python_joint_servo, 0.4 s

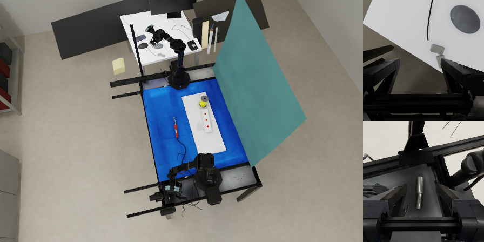R joints 74 3 50 64 51 -140, -308 -528 52, -30 -63 -72, -94 30 13, 46. L joints -161 -7 26 9 51 -23, -147 819 161, -23 29 -93, 79 61 0, 61. Camera -306 -850 1864, 11 44 -89, 97 -24 0
right.servo_j([1.286, 0.052, 0.871, 1.113, 0.882, -2.443])
right.gripper.move(0.046)
left.servo_j([-2.815, -0.123, 0.447, 0.155, 0.891, -0.393])
left.gripper.move(0.061)

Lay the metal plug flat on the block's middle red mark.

right.servo_j([1.289, 0.058, 0.892, 1.151, 0.856, -2.468])
left.servo_j([-2.814, -0.053, 0.371, 0.128, 0.922, -0.461])
left.gripper.move(0.062)
